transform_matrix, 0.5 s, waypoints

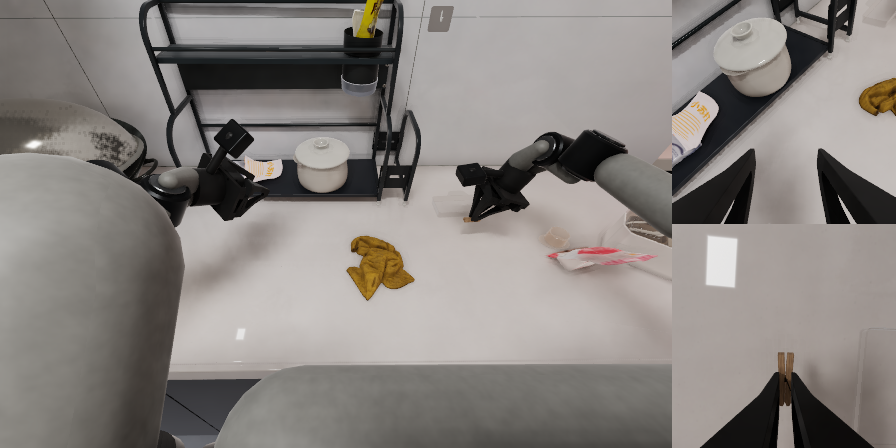R 530 -246 89, -2 35 -94, 100 10 1, 8. L 500 206 197, 68 -52 -53, -69 -69 -21, 42. Base. Camera 62 58 550, 69 0 -72, 0 -100 0
right matrix: -0.097 0.995 -0.025 0.530 0.931 0.099 0.351 -0.246 0.352 0.011 -0.936 0.089; gripper: 0.008
left matrix: 0.258 -0.690 0.676 0.500 -0.502 -0.694 -0.516 0.206 0.825 -0.207 -0.526 0.197; gripper: 0.042
base: 0.000 0.000 0.000

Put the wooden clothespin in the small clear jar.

right matrix: 0.239 0.966 0.096 0.625 0.904 -0.258 0.340 -0.261 0.354 0.005 -0.935 0.114; gripper: 0.000
left matrix: 0.311 -0.688 0.655 0.474 -0.303 -0.726 -0.618 0.192 0.901 -0.007 -0.434 0.209; gripper: 0.050
